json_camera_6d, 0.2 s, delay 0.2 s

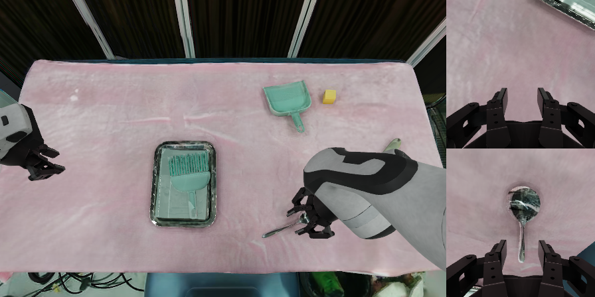R 198 196 774, -44 51 74, 38 85 -37, 40. L -414 31 709, 20 28 94, 50 80 -34, 39. Camera 833, -1 -39 -92
{"right": {"position": [0.198, 0.196, 0.774], "rotation": [0.816, -0.120, 0.566, 0.379, 0.850, -0.366], "gripper": 0.040}, "left": {"position": [-0.414, 0.031, 0.709], "rotation": [0.843, -0.538, -0.020, 0.501, 0.797, -0.338], "gripper": 0.039}}

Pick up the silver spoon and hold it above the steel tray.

{"right": {"position": [0.199, 0.200, 0.789], "rotation": [0.822, -0.120, 0.557, 0.372, 0.853, -0.366], "gripper": 0.040}, "left": {"position": [-0.414, 0.031, 0.709], "rotation": [0.843, -0.538, -0.020, 0.501, 0.797, -0.338], "gripper": 0.039}}
